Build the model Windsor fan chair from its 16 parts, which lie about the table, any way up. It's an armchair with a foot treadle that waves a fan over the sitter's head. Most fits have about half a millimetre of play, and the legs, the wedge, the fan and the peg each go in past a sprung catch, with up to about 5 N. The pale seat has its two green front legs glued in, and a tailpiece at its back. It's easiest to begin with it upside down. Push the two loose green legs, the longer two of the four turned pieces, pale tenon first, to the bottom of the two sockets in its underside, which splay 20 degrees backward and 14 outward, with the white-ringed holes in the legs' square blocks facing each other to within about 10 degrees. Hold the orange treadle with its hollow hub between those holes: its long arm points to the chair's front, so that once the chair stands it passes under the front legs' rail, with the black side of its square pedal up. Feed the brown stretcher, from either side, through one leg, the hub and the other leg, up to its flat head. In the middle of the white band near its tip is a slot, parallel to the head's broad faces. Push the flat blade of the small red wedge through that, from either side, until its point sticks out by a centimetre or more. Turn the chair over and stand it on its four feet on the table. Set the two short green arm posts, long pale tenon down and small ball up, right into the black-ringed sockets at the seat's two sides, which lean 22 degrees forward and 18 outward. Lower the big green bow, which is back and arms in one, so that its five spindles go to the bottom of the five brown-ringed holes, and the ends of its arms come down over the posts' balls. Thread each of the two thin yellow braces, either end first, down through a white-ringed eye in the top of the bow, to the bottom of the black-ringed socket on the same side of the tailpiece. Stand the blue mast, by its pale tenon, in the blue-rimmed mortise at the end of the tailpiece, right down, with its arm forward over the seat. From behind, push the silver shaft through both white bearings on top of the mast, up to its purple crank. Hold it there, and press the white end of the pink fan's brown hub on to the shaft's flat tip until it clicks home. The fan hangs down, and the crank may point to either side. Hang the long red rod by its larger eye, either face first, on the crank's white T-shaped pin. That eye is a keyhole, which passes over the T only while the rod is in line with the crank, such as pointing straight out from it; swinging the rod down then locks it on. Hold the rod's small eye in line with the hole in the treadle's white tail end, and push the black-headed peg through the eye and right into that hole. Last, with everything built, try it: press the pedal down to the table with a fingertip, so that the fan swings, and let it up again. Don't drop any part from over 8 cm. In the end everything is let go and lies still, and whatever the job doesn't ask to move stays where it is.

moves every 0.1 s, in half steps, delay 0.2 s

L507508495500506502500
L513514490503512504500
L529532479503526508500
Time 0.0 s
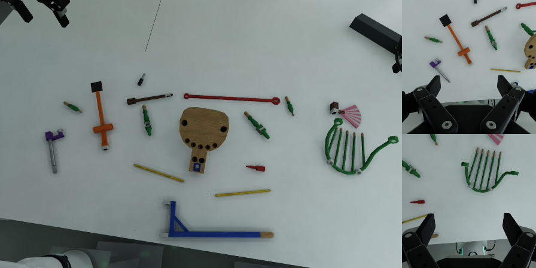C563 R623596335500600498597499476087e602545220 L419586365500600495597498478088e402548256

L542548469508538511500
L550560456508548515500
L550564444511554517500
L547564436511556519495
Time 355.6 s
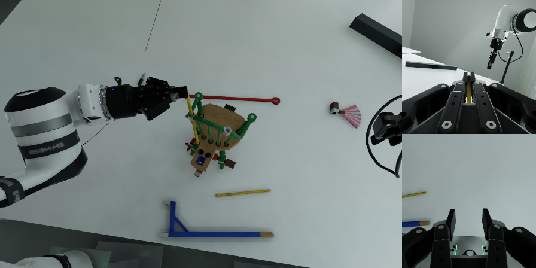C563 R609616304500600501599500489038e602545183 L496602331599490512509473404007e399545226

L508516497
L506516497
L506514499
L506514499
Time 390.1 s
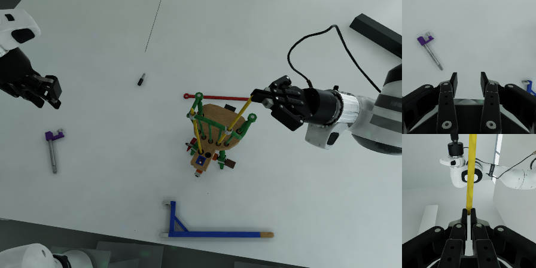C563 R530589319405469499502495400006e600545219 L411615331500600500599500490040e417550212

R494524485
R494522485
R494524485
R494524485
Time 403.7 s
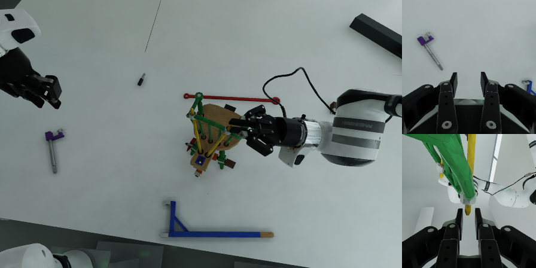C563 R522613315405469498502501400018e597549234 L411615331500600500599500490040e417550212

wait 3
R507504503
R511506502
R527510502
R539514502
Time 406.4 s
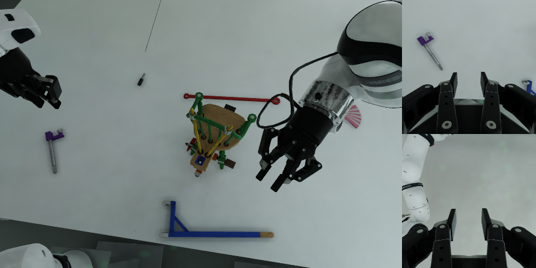C563 R536612278442539428582533453037e597545220 L411615331500600500599500490040e417550212

R471542472545442501500
R470546474543442503500
R468550475543442503500
R468552477541440506500
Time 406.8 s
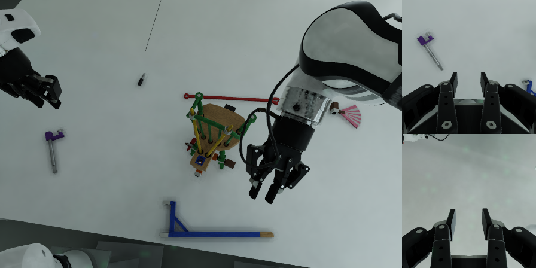C563 R533618272465556425592537484037e595545218 L411615331500600500599500490040e417550212

R466556475539440506500
R465560473538440508500
R463566473538438508500
R465570471536438509500
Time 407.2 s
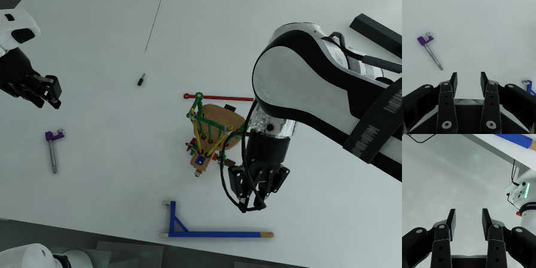C563 R528625268485572432592536518037e592544214 L411615331500600500599500490040e417550212

R463574471536436509500
R461576474534436509500
R460578476532436511500
R458580476530436511500
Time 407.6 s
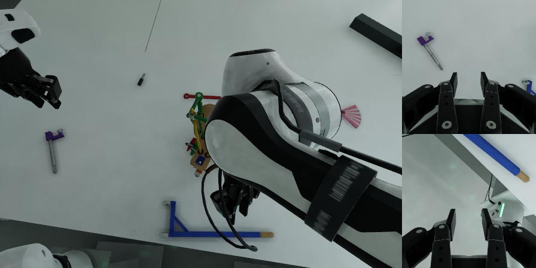C563 R523635264502583445581531549037e591544211 L411615331500600500599500490040e417550212

R458582478530434509500
R456584479530434509500
R454586479528434510500
R450588480528432510500
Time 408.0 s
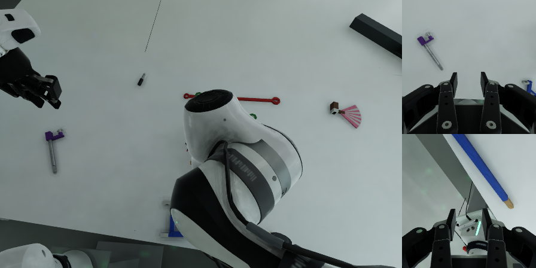C563 R517645262511591460564524573037e589544209 L411615331500600500599500490040e417550212

R449594484526432508500
R443598485524432508500
R441602487519438507500
R440608489515442506500
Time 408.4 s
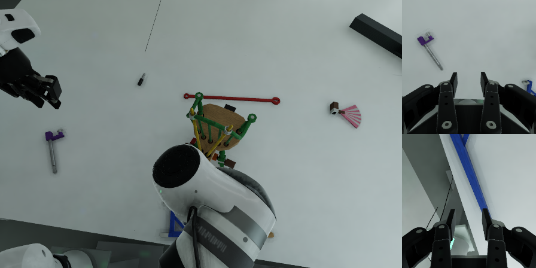C563 R510658259517597484535509593037e588544207 L411615331500600500599500490040e417550212

R450606492509456503500
R461602494502466502500
R471584495496478501500
R479566495494488499500
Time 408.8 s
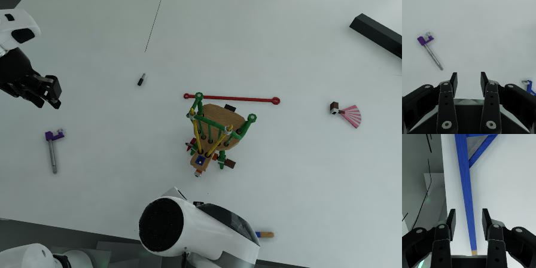C563 R505669258517599499512498599037e585544208 L411615331500600500599500490040e417550212

R481544495494492499500
R483528497496494499500
R483518497
R483516497
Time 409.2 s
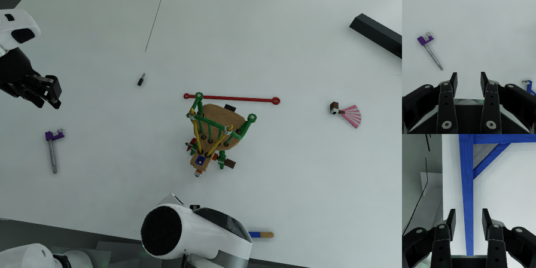C563 R504679258517599501505498600037e581546214 L411615331500600500599500490040e417550212

R483516497
R483516497
R483516497
R483512497
R486508500
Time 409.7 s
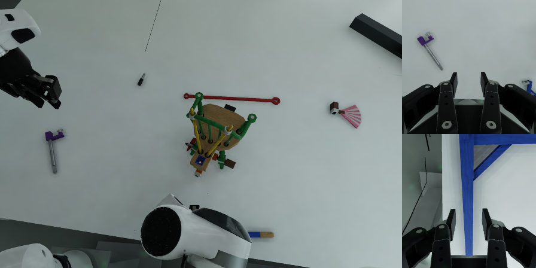C563 R504679258517599501504498600037e580546214 L411615331500600500599500490040e417550212

R490502502
R497500505
R503496504
R506496501
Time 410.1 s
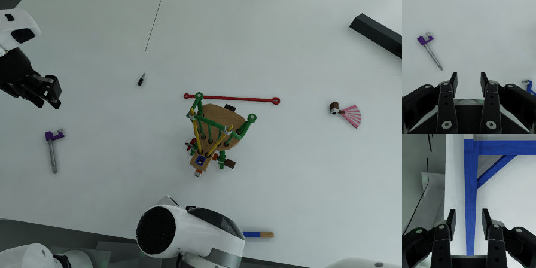C563 R501681257517599499503500600037e579547217 L411615331500600500599500490040e417550212

R506494499
R506496497
R506496497
R506496499
R506496499
R506496499
R506496499
R506496499
R506496499
R504494499
R504494499
R504496499
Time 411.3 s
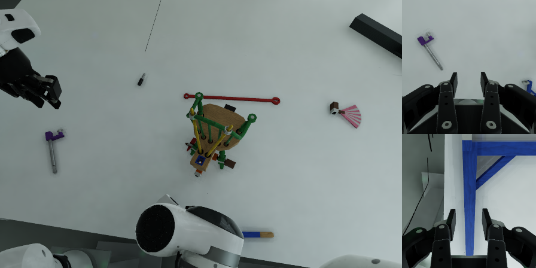C563 R501681258517598499503500600037e578547217 L411615331500600500599500490040e417550212

R504496499
hold
hold
R502502498
hold
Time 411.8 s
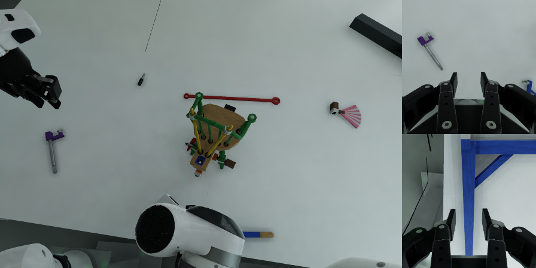C563 R501680258517598500503500600037e579547217 L411615331500600500599500490040e417550212

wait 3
R498506500
R500512500
R500522502
R500530502
R497530505
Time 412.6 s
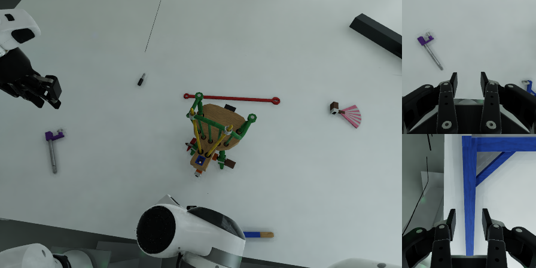C563 R502681258518598500503500600037e579547216 L411615331500600500599500490040e417550212

R495534505
R491536507
R489538508
R487536506
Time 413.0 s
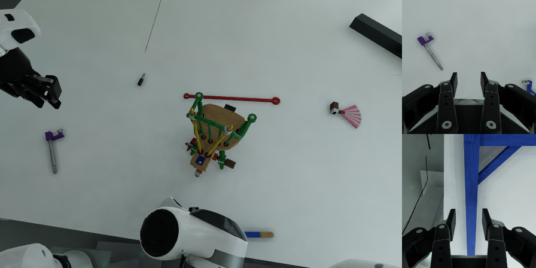C563 R504683257518598500503499600037e579547217 L411615331500600500599500490040e417550212

R487538506
R485538506
R485536506
R485534506
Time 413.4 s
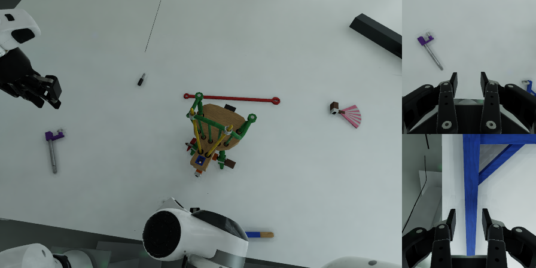C563 R504685257518598501503499600037e578547217 L411615331500600500599500490040e417550212

R485530506
R485526506
R485524506
R485522506
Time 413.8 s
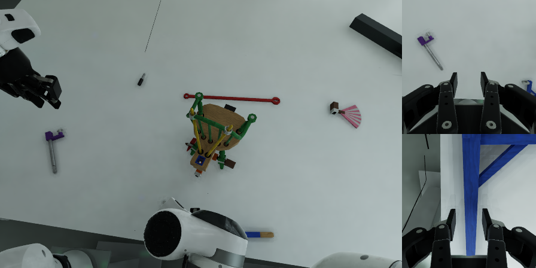C563 R504686257518598501503499600037e578548218 L411615331500600500599500490040e417550212

R486520504
R488516504
R490508504
R491500506
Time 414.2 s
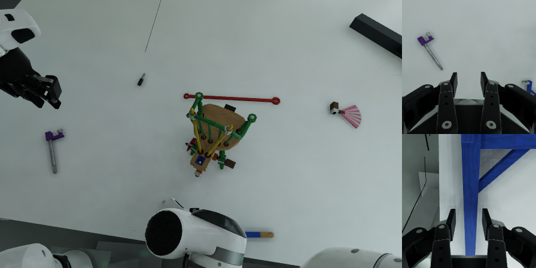C563 R504688257518598500503499600037e577548220 L411615331500600500599500490040e417550212

R495494505
R499494504
R502494502
R506496499
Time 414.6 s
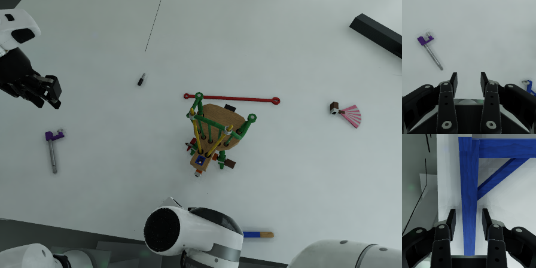C563 R502690258517599499503500600037e575549222 L411615331500600500599500490040e417550212

R506496499
R506496497
R506496497
R506496497
R504496497
R504496497
R502496498
